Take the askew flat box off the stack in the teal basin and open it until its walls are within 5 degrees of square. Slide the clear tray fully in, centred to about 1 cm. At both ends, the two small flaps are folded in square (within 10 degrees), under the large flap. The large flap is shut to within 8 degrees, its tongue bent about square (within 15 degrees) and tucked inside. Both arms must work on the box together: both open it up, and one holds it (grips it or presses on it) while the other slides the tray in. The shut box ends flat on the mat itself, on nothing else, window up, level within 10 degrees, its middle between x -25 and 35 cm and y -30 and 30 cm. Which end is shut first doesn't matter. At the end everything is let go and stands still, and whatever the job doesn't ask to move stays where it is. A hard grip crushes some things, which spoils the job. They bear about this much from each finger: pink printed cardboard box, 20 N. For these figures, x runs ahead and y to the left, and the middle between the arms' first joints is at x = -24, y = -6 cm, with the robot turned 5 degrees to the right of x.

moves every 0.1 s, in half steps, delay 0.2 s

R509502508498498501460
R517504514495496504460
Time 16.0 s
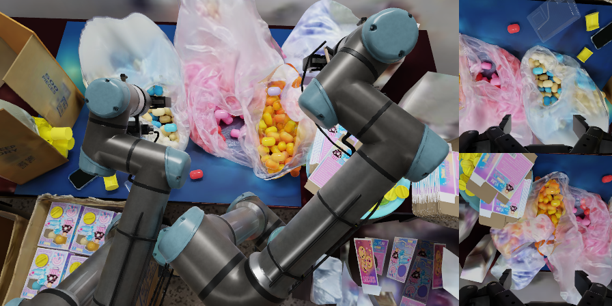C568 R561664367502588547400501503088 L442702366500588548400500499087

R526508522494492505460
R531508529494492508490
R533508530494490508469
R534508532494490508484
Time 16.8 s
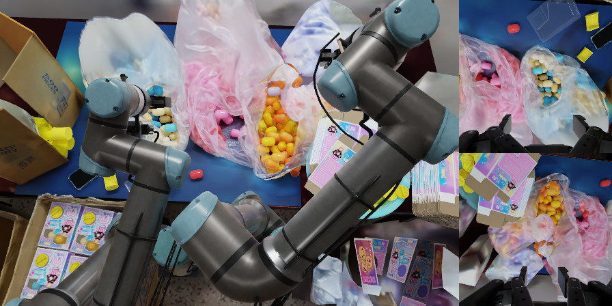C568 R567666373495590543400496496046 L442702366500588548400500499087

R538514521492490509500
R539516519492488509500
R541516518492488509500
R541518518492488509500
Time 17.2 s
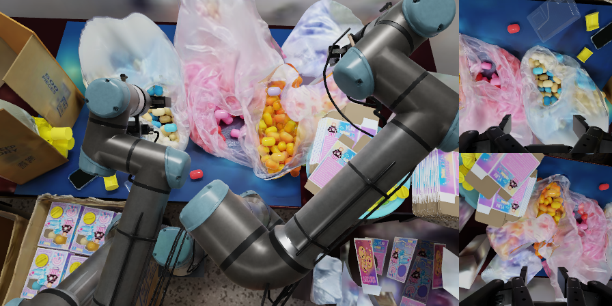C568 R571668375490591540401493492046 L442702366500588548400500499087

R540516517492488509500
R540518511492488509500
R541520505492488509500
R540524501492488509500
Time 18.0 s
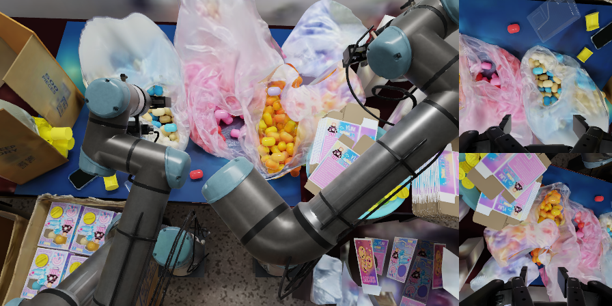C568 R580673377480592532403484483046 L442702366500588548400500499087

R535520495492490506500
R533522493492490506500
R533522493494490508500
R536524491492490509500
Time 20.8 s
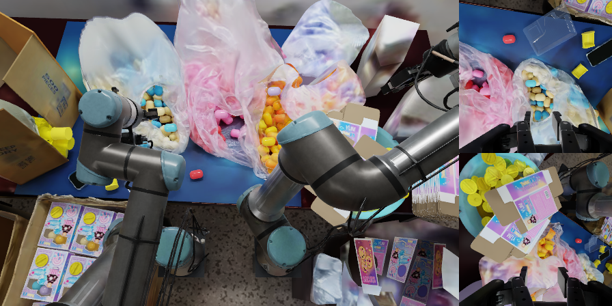C568 R611694371451587498420454461046 L435712360498591542400502491034

R539526491491488508500 L480524485496494498500
R541528490492488509500 L480524485496494498500
R541528490492488509500 L482524484496494498500
R541528490492488509500 L482524484496494498500
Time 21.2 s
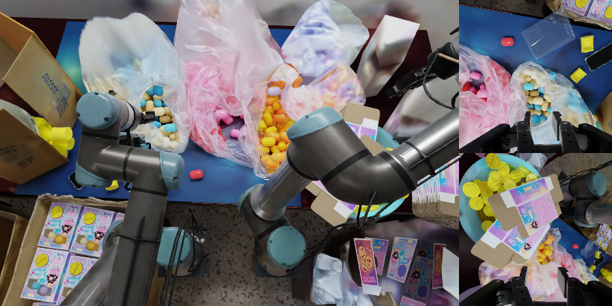C568 R615697370449585492424450459046 L432715358497592540401502488034

R535524492492490509500 L484520487496494498500
R535524492492490509500 L483520486496494498500
R534526490492488509500 L483522486494494499500
R535528489492488509500 L482524484494494499500
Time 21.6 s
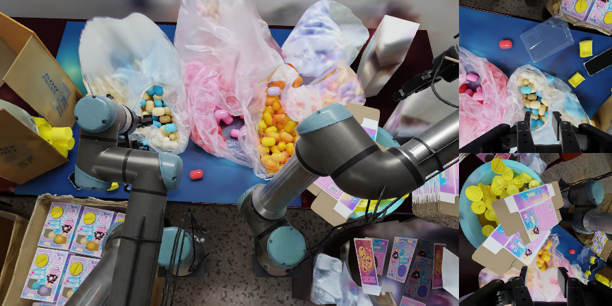C568 R620700369446583487428446457046 L430717356497592539401503486034

R535530489492486509500 L480524482494494499500
R537532488489486509500 L480526482494494499500
R537534488489486509500 L480526482496494498500
R535532489489488509500 L480526482496494498500
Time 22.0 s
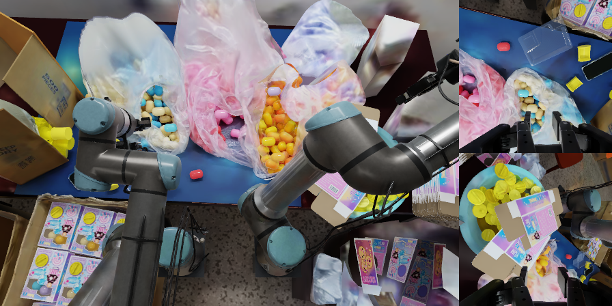C568 R624704367443580482432442455046 L428720354497593536401503483034

R532534489490488510500 L479526484496494498500
R531536487490488510500 L479526484496494498500
R528538487490486510500 L479526484496494498500
R528540487490486510500 L478526482494494499500
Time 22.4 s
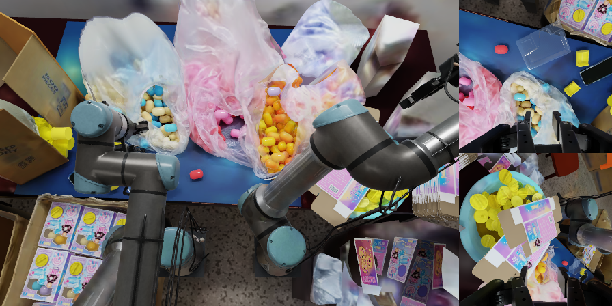C568 R628708366441577475437437454046 L426723352496594535402503481034

R527540486490486510500 L478526482493494498500
R527540486490486510500 L478528482493494498500
R524536488490488510500 L482526484493494498500
R521538488490488510500 L482526484496494498500
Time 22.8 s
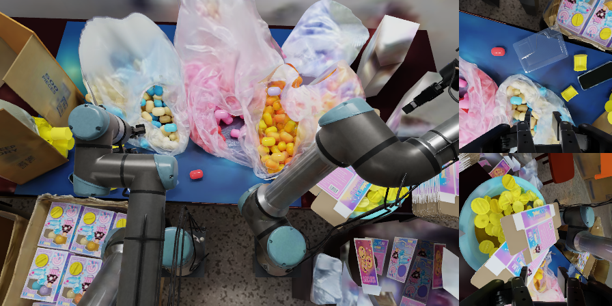C568 R631712364440573469442433454046 L423726350496594533402503478034

R518540488490488510500 L482526484496494498500
R517542486490486510500 L480526482496494498500
R517544486490486510500 L479526484496494498500
R516544484490486510500 L479526484494494499500
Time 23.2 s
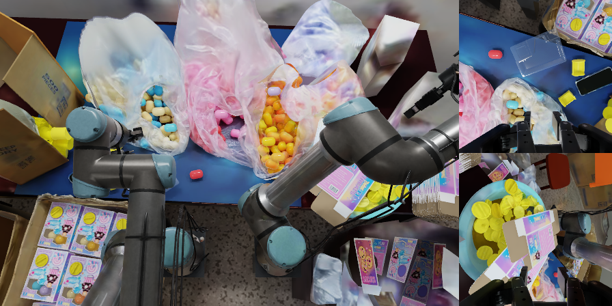C568 R633717363438570463447429453046 L421729348496595531403504476034

R516546484490486510500 L479526484494494499500
R514544486489486509500 L482524484494494499500
R511544485489486509500 L482524484494494499500
R509544485490486510500 L480526482496494498500
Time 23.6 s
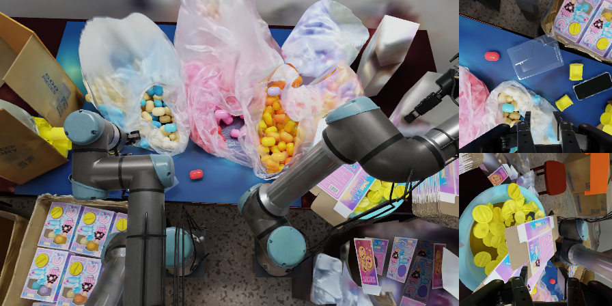C568 R635722361438566457453425453046 L419732347496596528404504473034

R507546486490488510500 L480526482495494497500
R506548485490488510500 L479526484495494497500
R506548485490488510500 L479526484495494497500
R507548484490486510500 L479526484494494499500
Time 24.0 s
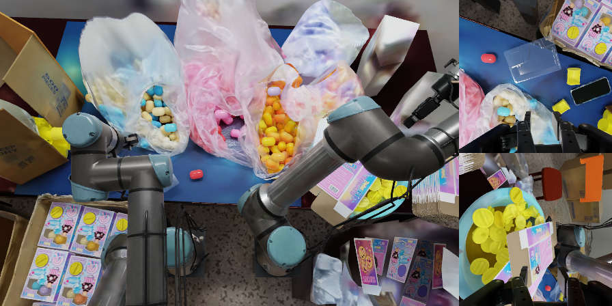C568 R636727359438561451459421454046 L417735344496596526404504471034

R507548484490486510500 L480526482494492499500
R507548484490486510500 L480526482494492499500
R507548484490486510500 L480526482494492499500
R509548485490486510500 L482526484496494498500
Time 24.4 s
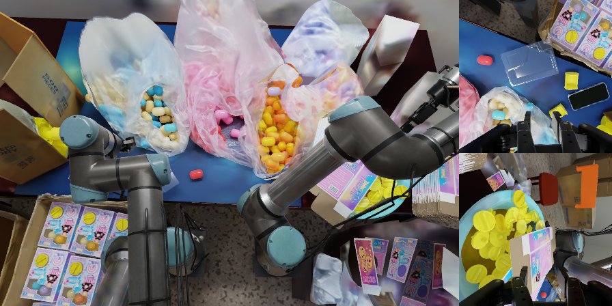C568 R637733357438557445464418455046 L414738343496597524405504468034

R507550486490486510500 L480526485496494498500
R507550486490486510500 L482526484496494498500
R506550485490488510500 L482526484496494498500
R506548485490488510500 L482526484493494498500
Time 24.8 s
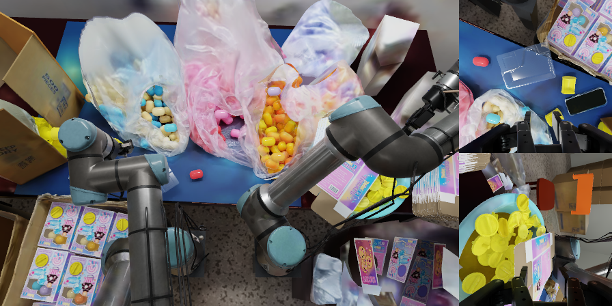C568 R638738355439552440470415457046 L412741341496597522406504466034

R505538488492490506500 L484520487496496498500
R504526492494492505500 L486524486496494498500
R502516496497496503500 L484530484496494498500
R500510497 L483536483493492498500
